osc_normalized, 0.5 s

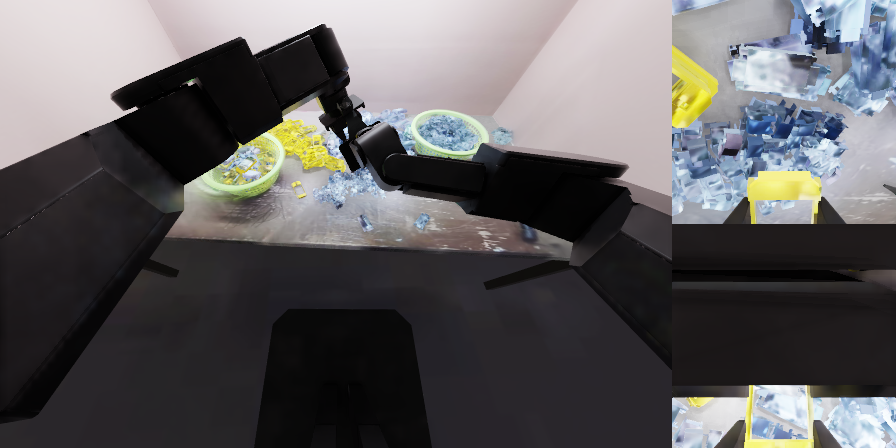R 638 -28 108, 77 10 -63, 39 -85 35, 26. L 668 -16 104, -5 -39 -92, 39 -85 34, 26. Base. Camera 219 24 441, 49 0 -87, 1 -100 0

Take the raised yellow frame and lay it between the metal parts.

[0.000, 0.000, 0.000, 0.000, 0.000, 0.000, 0.74, 0.002, 0.006, 0.003, 0.005, 0.005, 0.018, 0.15, 0.000, 0.000, 0.000]
